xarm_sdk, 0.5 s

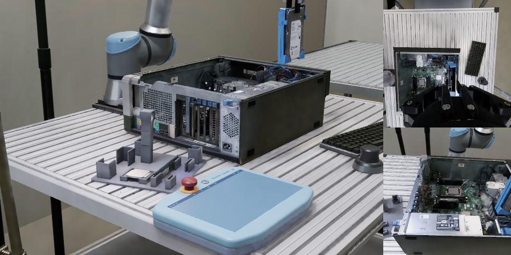R 579 100 362, -1 0 -100, 100 -2 -1, 24. Camera 1328 -1275 496, -60 74 -30, 78 63 0
arm.set_servo_cartesian([579.3, 100.5, 362.3, -179.5, 0.0, 89.1])
arm.set_gripper_position(232)

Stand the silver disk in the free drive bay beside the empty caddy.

arm.set_servo_cartesian([587.8, 128.2, 327.6, -180.1, -0.4, 88.5])
arm.set_gripper_position(1)
